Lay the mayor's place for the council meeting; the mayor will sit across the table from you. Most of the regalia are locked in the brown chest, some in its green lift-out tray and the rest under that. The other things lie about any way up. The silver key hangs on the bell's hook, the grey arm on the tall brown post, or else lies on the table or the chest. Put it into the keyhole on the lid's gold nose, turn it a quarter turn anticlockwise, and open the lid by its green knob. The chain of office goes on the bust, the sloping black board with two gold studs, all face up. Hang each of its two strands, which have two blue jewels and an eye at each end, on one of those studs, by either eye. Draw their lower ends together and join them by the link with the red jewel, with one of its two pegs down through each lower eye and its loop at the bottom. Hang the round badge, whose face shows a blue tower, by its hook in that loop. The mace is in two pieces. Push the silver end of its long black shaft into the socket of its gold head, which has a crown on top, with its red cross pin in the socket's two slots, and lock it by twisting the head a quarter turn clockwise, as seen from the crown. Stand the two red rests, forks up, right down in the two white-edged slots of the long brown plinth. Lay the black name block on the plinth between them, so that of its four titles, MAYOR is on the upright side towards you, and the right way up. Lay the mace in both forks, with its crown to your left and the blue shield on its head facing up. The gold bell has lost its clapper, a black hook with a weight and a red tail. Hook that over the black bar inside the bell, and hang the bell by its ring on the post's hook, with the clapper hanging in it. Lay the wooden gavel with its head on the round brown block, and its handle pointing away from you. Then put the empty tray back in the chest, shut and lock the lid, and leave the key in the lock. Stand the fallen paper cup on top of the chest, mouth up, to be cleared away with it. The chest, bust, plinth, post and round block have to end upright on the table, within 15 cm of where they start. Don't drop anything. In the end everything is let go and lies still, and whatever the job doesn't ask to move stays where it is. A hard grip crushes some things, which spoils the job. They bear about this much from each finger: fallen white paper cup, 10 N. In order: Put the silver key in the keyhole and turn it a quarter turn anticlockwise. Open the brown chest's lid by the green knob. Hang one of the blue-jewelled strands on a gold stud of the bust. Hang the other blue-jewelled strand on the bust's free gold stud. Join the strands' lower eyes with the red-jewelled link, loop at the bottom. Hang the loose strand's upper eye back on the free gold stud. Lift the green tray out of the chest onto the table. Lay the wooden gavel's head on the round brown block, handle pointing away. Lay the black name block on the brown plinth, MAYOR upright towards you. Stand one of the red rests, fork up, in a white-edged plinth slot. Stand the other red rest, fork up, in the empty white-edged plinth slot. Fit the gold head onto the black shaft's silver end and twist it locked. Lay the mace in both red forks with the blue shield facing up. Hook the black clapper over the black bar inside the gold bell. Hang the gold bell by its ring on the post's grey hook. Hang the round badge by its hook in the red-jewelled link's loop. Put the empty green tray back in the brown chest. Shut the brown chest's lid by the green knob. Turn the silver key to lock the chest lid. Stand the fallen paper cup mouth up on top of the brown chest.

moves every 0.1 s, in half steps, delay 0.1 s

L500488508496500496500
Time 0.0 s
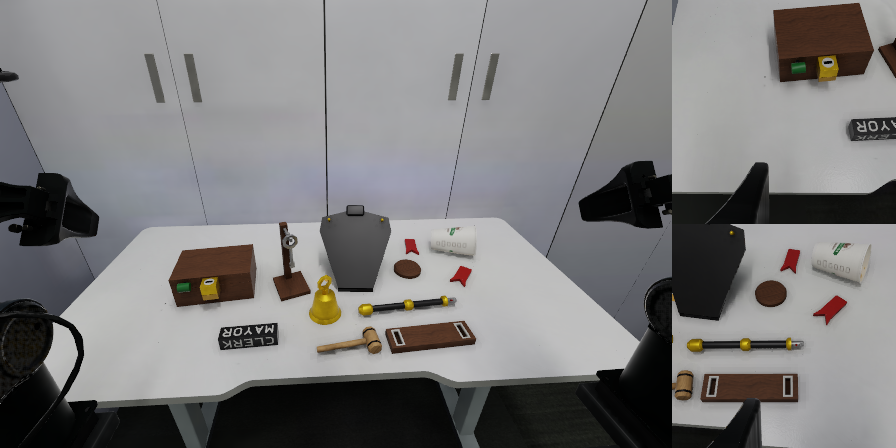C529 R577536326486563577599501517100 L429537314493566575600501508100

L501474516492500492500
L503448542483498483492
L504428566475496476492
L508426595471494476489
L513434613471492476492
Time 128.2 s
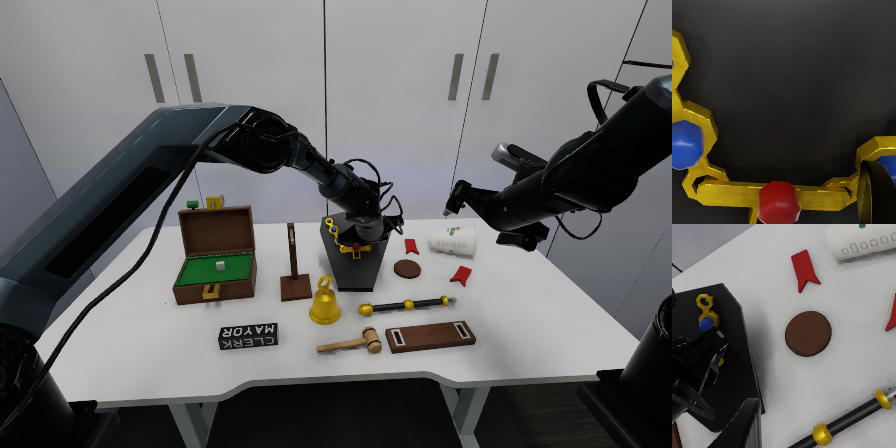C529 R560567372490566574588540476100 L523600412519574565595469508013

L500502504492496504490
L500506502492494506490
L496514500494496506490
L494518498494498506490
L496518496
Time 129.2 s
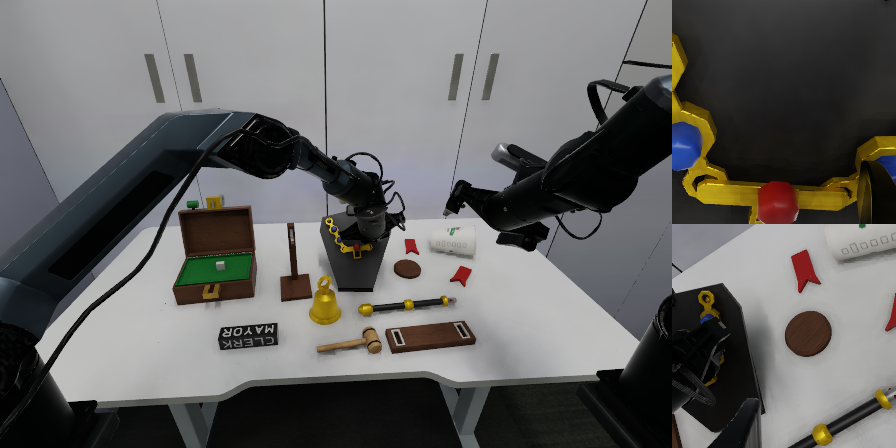C529 R560567372490566574588540476100 L523600413516577562595471511013

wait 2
L498502498
L498504498
L498502498498500502490
L498502500496500502490
L500502500494498504490
L504502500494496504490
L500502502494496506490
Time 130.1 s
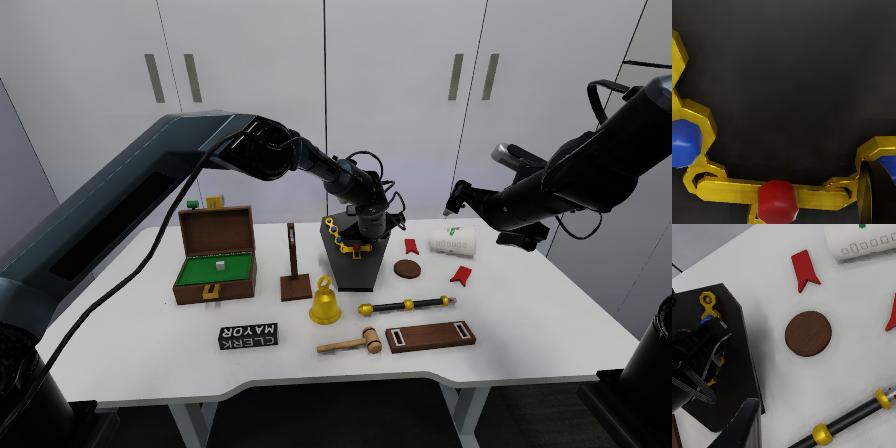C529 R560567372490566574588540476100 L523600413514579560595473513013

L498502502492496506490
L500502500492496504490
L500502500490496503490
L500504500490496501490
L500504500490496501490
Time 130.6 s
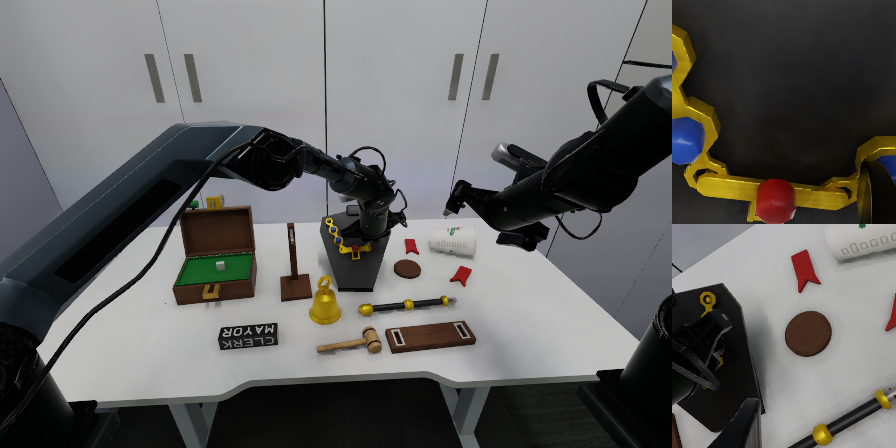C529 R560567372490566574588540476100 L523601413509582556596477518013

L500504500494498502490
L498504500
hold
hold
hold
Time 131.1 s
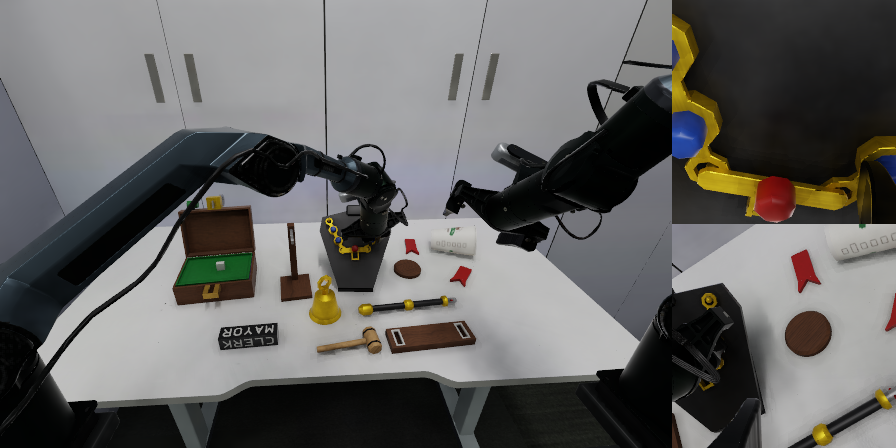C529 R560567372490566574588540476100 L522601413508584553596478520013

hold
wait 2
L502500500500500500514
L500500500500500500514
L500498500500500500511
hold
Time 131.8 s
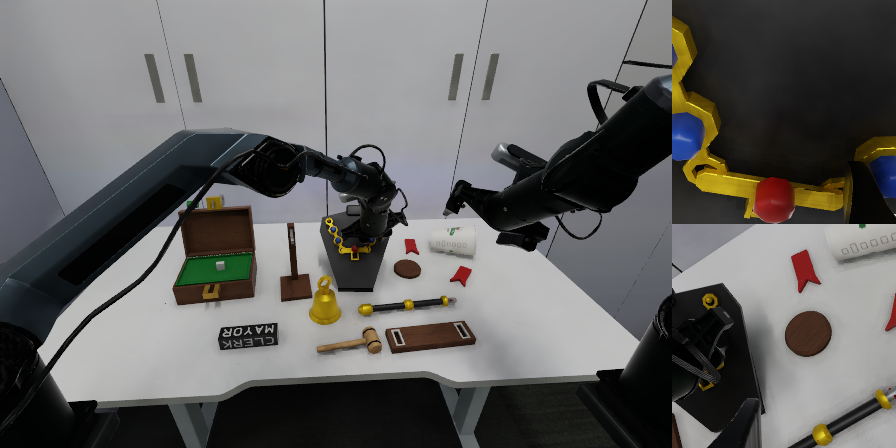C529 R560567372490566574588540476100 L522601413508584553596479520025

hold
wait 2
L501490490
L501480482
L492454469498498498500
L486428459498496498500
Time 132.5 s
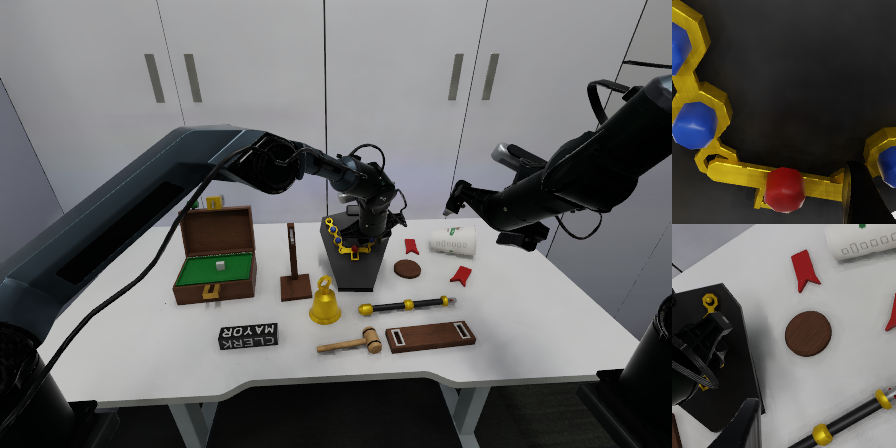C529 R560567372490566574588540476100 L521602412507585552596480520026

L442416466496484496500
L401416474492472494500
L369422480487462491500
L353428485485454491500
L349436481481448489506
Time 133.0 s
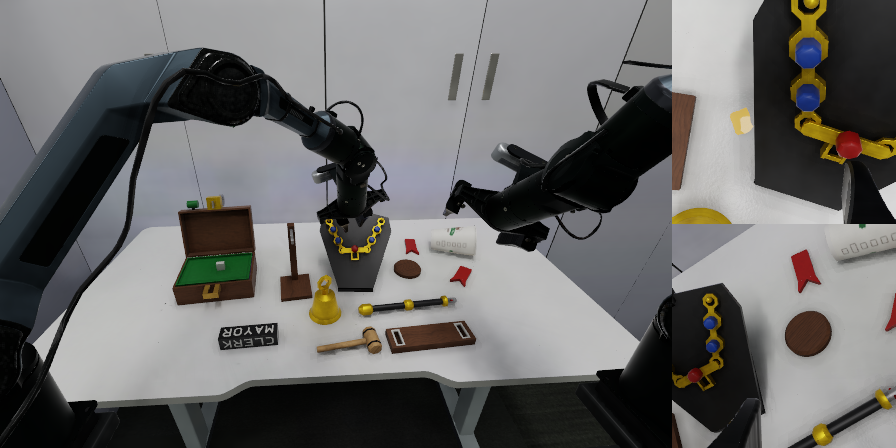C529 R560567372490566574588540476100 L509587405503587548592479532026

L347444477479444489506
L347458473475438486506
L345468473473432486500
L341486470471426484500
L342500468471422482500
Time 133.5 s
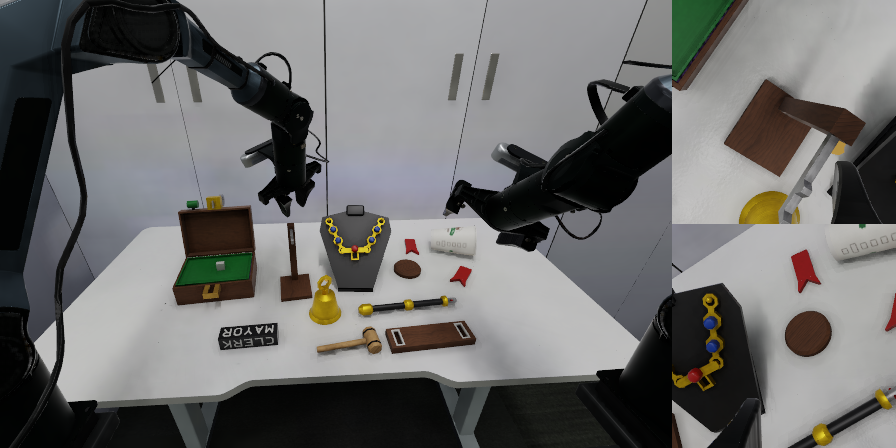C529 R560567372490566574588540476100 L474574401493594532565480573034

L349530473471418480500
L357554479473418478500
L378586493475424480500
L396616502475430480500
L415636515479440483500
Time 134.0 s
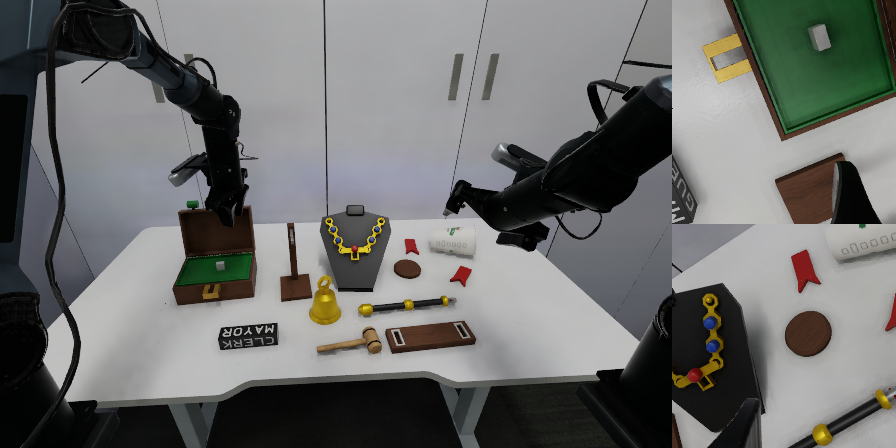C529 R560567372490566574588540476100 L445580399493599513518489598034

L430638528485446485500
L459590524492466492500
L483544515498482496500
L500510508502494498500
L504502506
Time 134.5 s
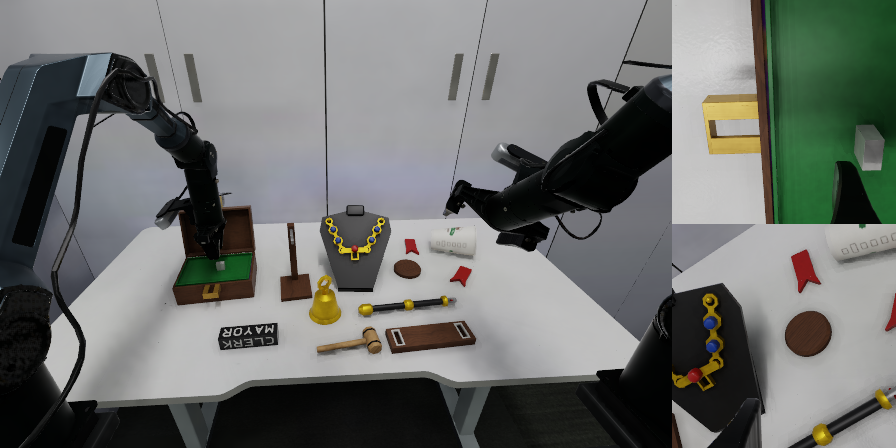C529 R560567372490566574588540476100 L431603401499600500486500599034

L504502504
L504502502
hold
hold
hold
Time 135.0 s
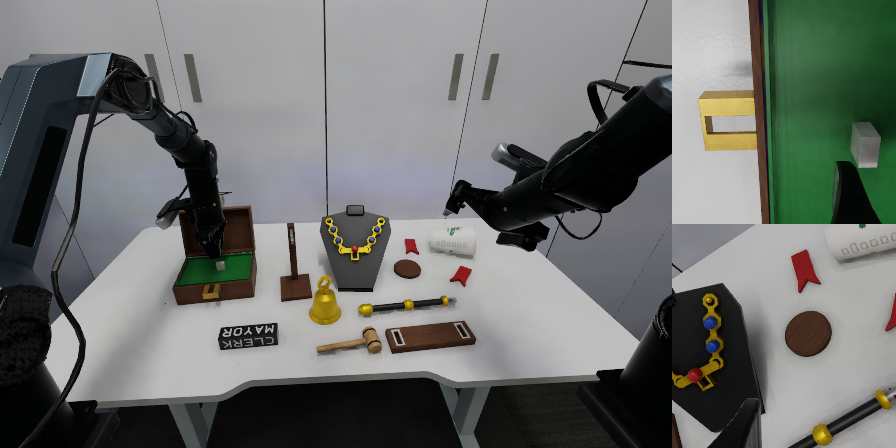C529 R560567372490566574588540476100 L431603402500600500485500599034

hold
hold
L504522500
L508542500
L508550502
L506548502
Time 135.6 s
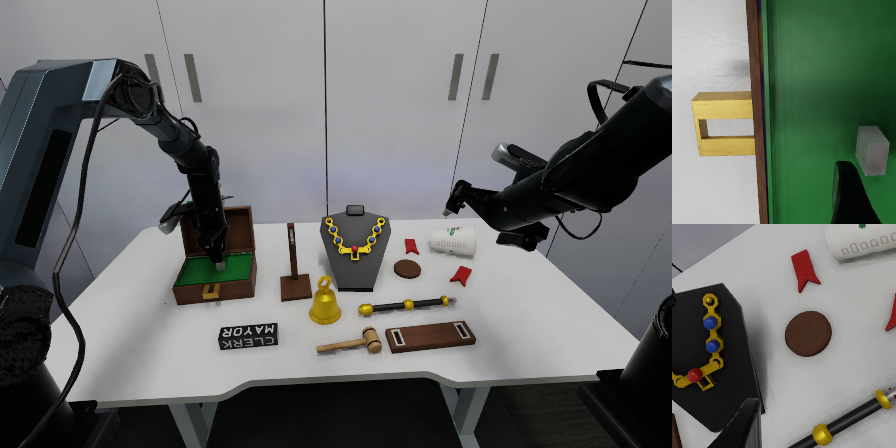C529 R560567372490566574588540476100 L432607402500600500484500599034

L502538504
L500534506
L498520506
L498510504
L498502504
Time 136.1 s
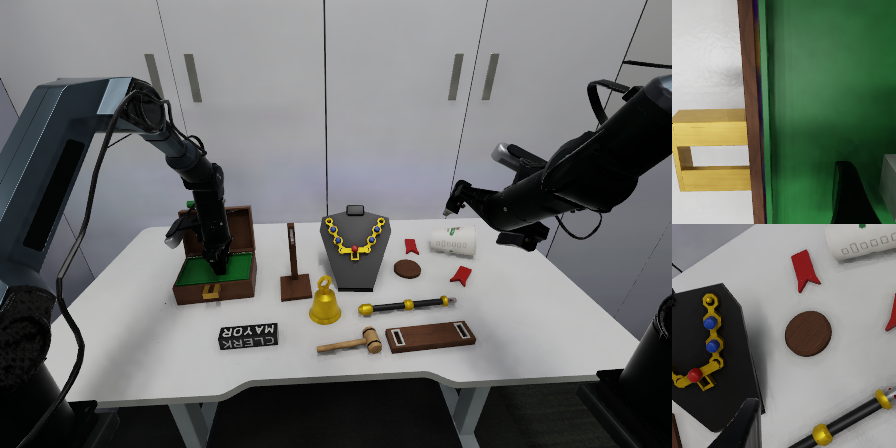C529 R560567372490566574588540476100 L433614402500600500484500599034

hold
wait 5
L498502500500502500465
L498502500500502500465
L498500496498502500480
L500496498500502500491
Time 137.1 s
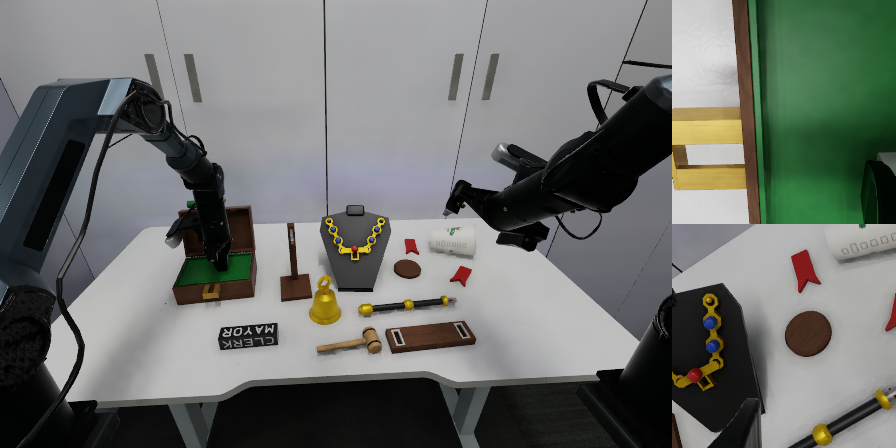C529 R560567372490566574588540476100 L433614402500600500484500599010

L500498498500502500491
L498498498500502500491
L498484498
L498472498
L501464490
L501458488
L502440472
L500428460
L466436428500514500491
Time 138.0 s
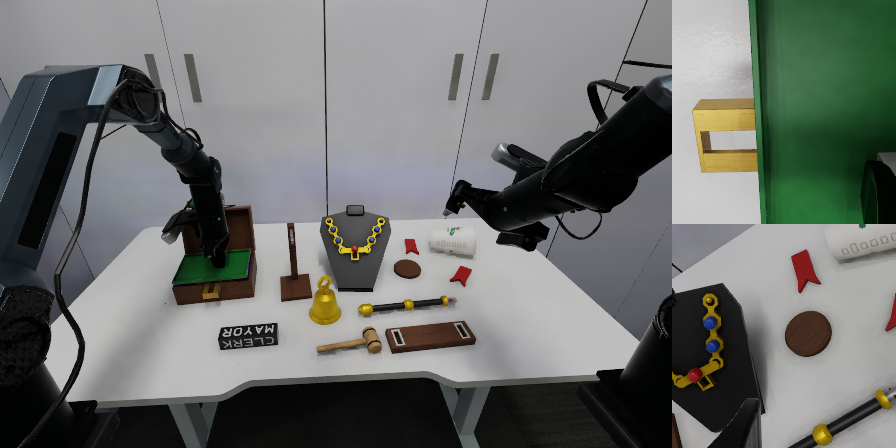C529 R560567372490566574588540476100 L433609399500600500484500599010

L432452402500526500491
L415482379500534502491
L413504373502536502491
L432530372504536500491
L445548374504536500491
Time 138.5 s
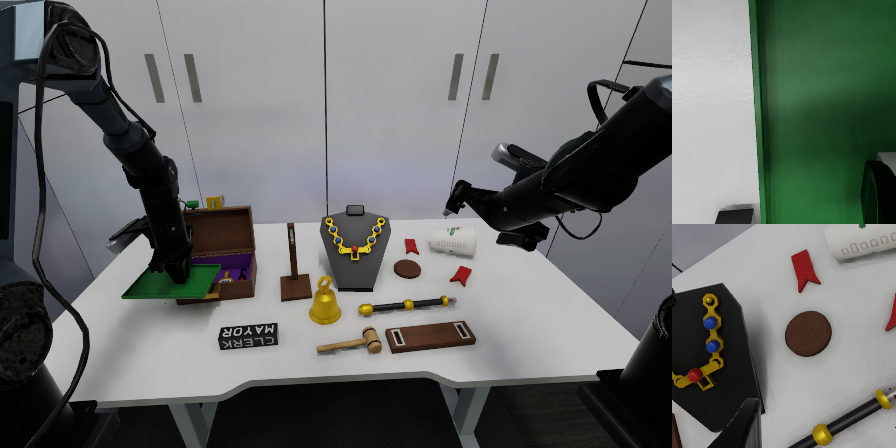C529 R560567372490566574588540476100 L419605375500600497502503600010

L462564402506530500491
L474574426506522502491
L488572463506512502491
L495570484504506500491
L498542496
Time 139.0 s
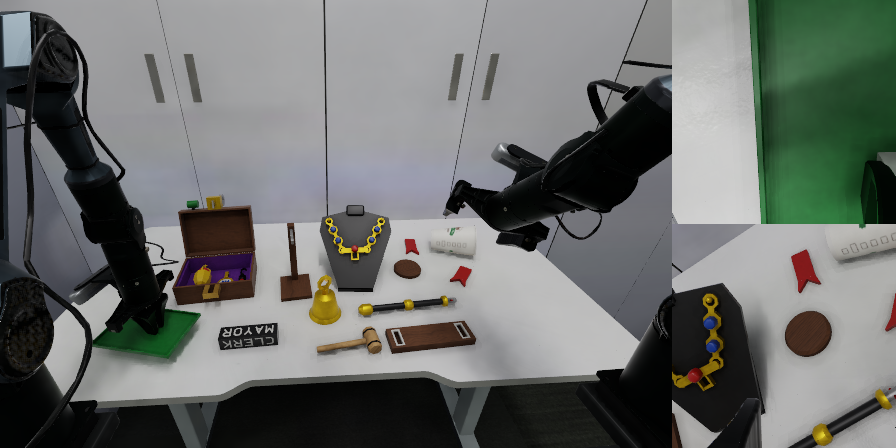C529 R560567372490566574588540476100 L413619358500600499517501598010

L500516500
hold
L498498502
hold
hold
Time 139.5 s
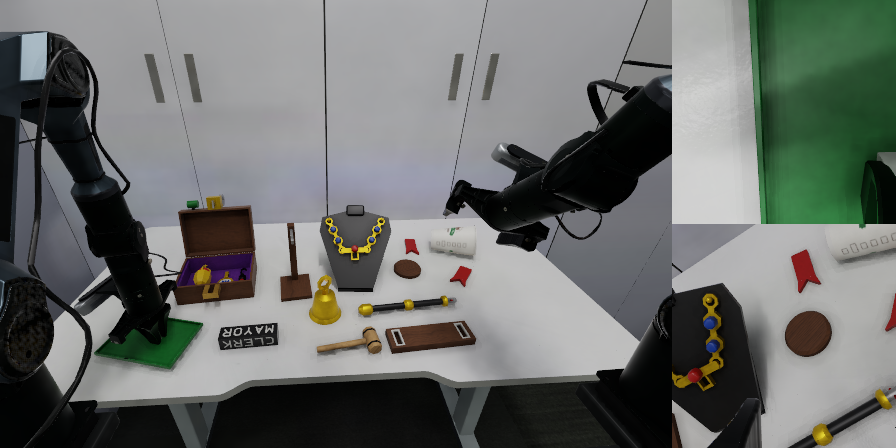C529 R560567372490566574588540476100 L414623357501600499520500598010

hold
hold
R485500509502490494500 L504504502
R471502518505478488500 L510510505
R432510534508448474489 L508510504
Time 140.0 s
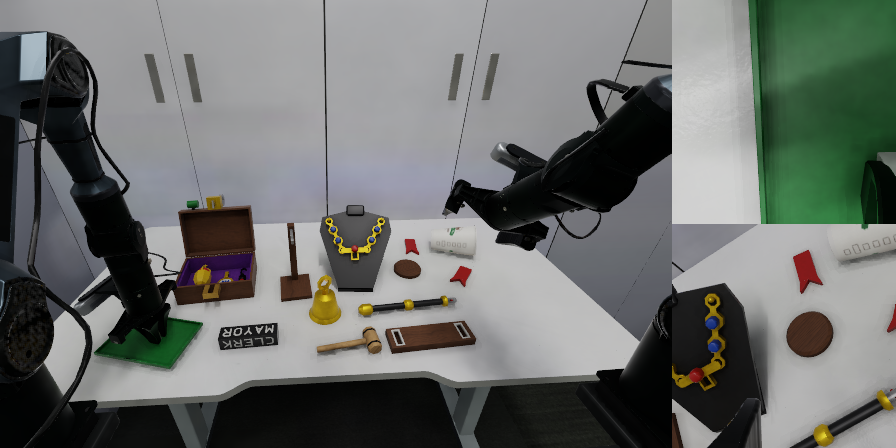C529 R560567372489566574589539478100 L414624357501600500519500598010

R401520546512424463489 L506506504
R383536541513408459486 L504504504500502502529
R380548531513400459491 L504502504500502502529
R385564509510398463487 L504502502500502500520
R390576493508398462491 L504502502
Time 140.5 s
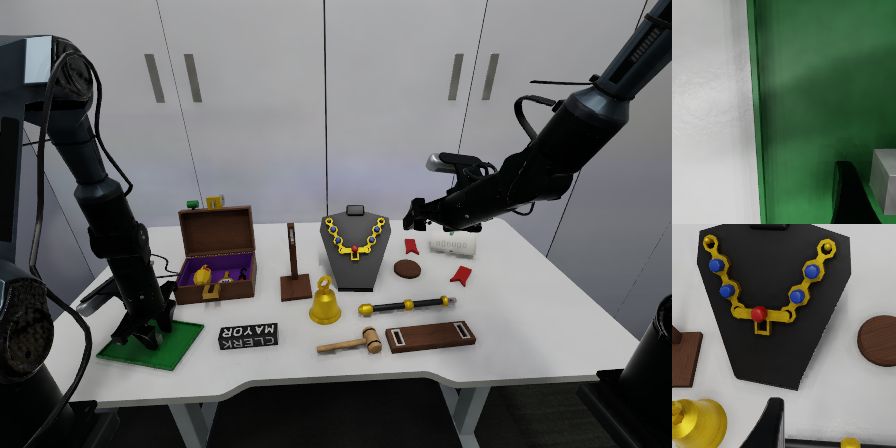C529 R542572379469567568595518526082 L414624357500600500519500598034

R405588474504396466489
R416598461502396468493
R437608444498396470500 L500482498
R452614431496394470500 L500460498
R479618419494394472500 L500444498
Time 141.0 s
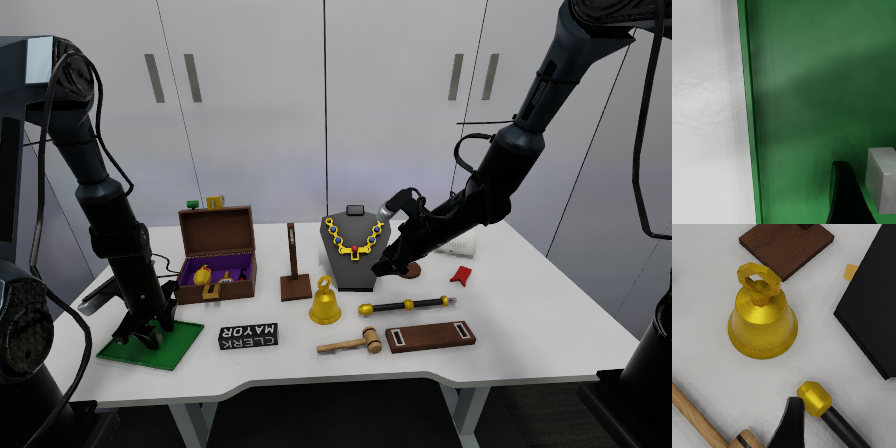C529 R522592374446578532547496588067 L414624358500600500520499598037

R497622412492394473500 L502436494
R505614420491412479500 L503456488
R504606430491428485500 L503476486
R501566456492458492500 L503490486
R500532474496480498500 L501492490
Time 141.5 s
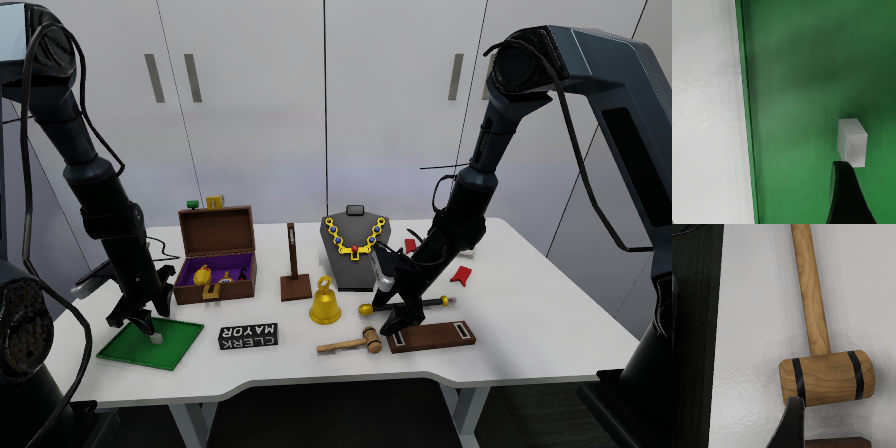C529 R522615360451587494486498599067 L414616359500600501520499598037

R497510484498492500500 L501492490
R497506488 L501492490
R497506490 L500494492
R497506490 L500498496
R496504492
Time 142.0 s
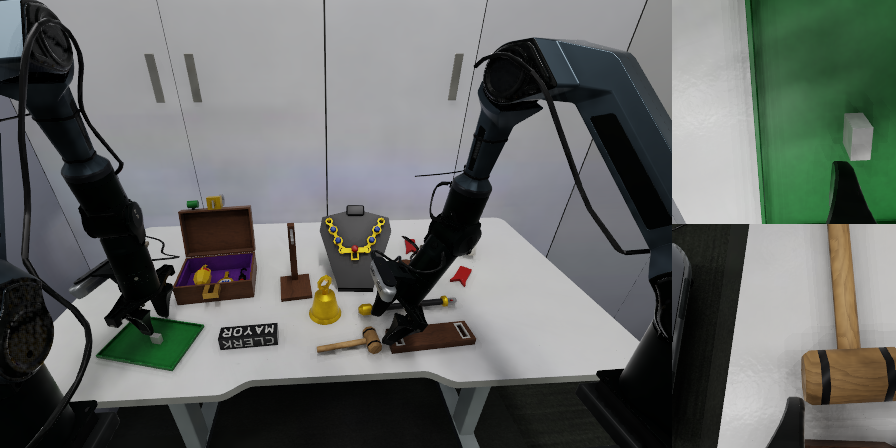C529 R522617359452587491480499598067 L414615358500600500520500598037

R498502494
hold
hold
hold
R492514496
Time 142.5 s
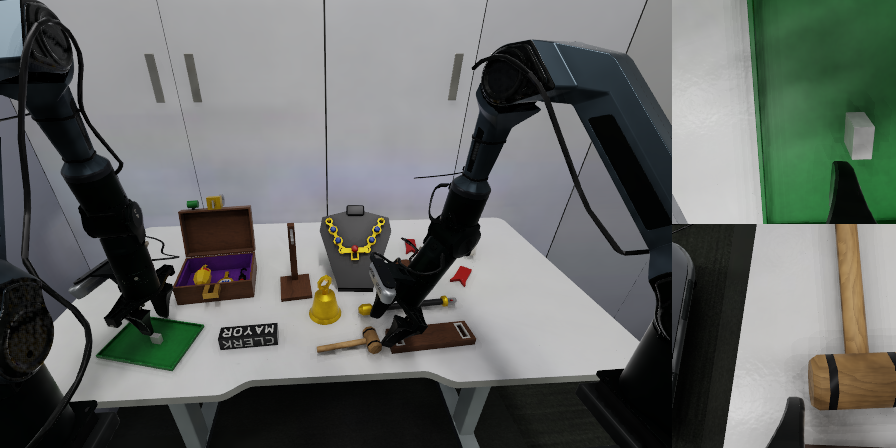C529 R521618358452587490479499598067 L414615358500600500520500598037

R483524491
R476534493
R474538496
R484526503
R492512506
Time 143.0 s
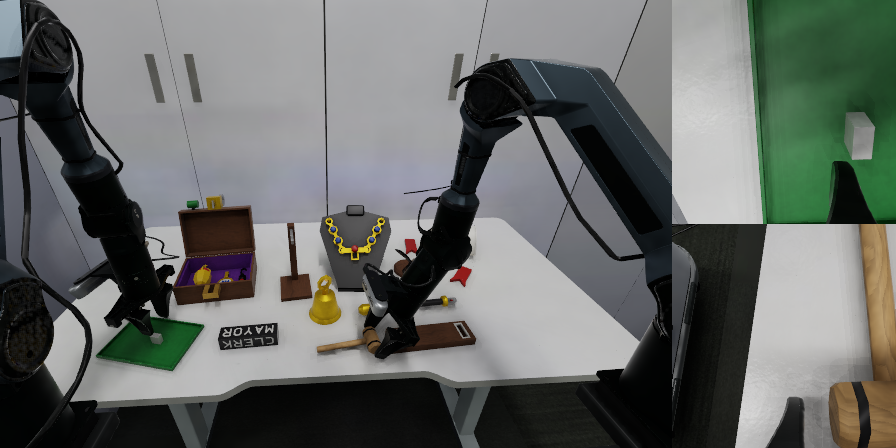C529 R518623355452587489479501598067 L414615358500600500519500598037

R498502506502500500460
R498500506500498500460
R498500506500498500460
R500498506500500500460
R500500504500500500460
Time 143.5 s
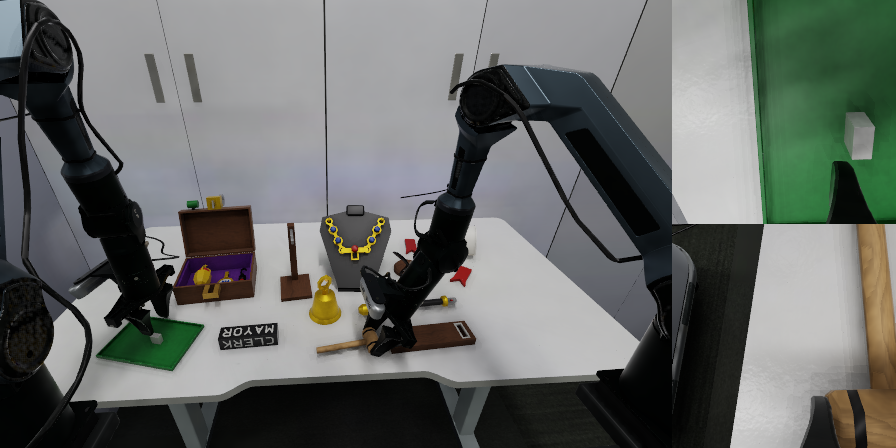C529 R517624356452587489478500598048 L414615358500600500519500598037

R500500502500500500460
R500490502
R500480500
R500454502
R502430504502502502490
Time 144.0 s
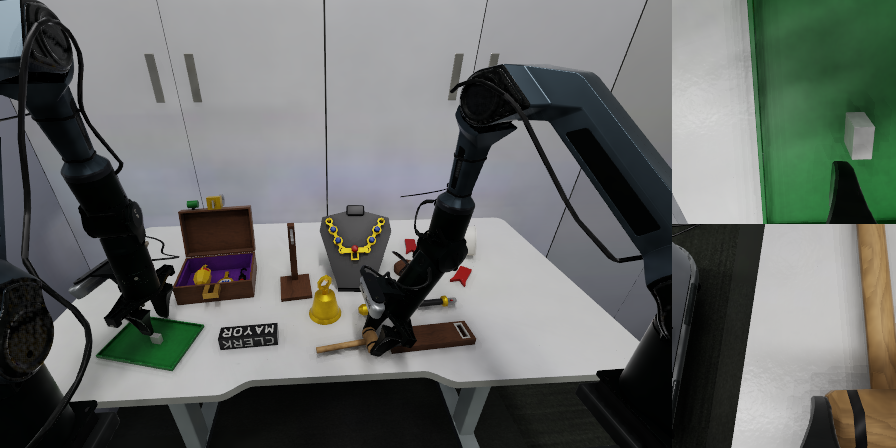C529 R517624356452587488478501598048 L414615358500600500519500598037

R503396524514514507490
R503374544523524511490
R506362564533534516490
R507362579537542518490
R517366587539546520490
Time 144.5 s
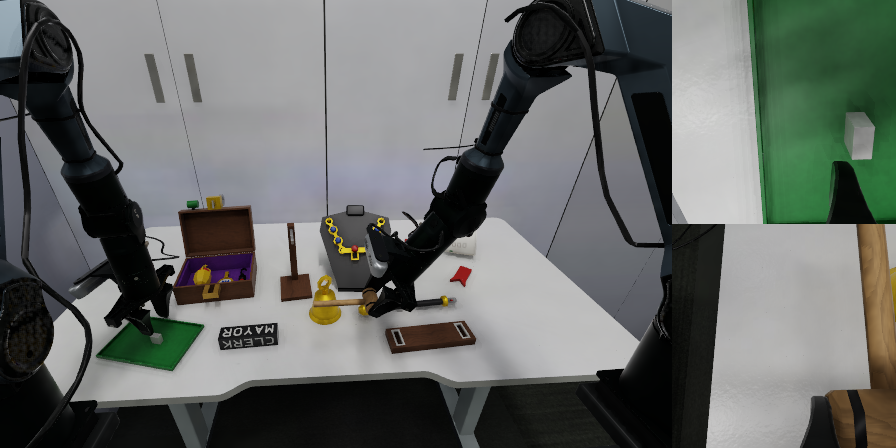C529 R516601363445583506491488599048 L414615358500600500519500598037

R523370592537550520490
R534378602535556518490
R544386609531562518490
R558406610525568516490
R570424608517570513490
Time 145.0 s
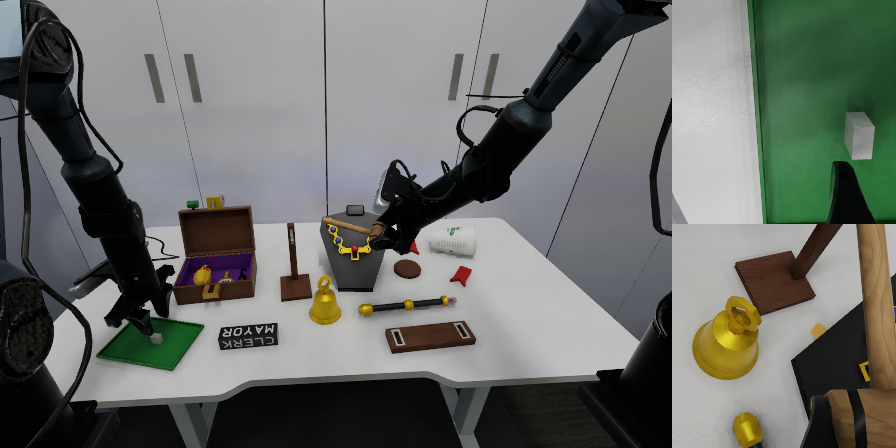C529 R520577383444569546530466589048 L414615358500600500519500598037

R576448599509570513490
R579460593503570512490
R577476579497568512490
R578488567491568513490
R573514552483564515490
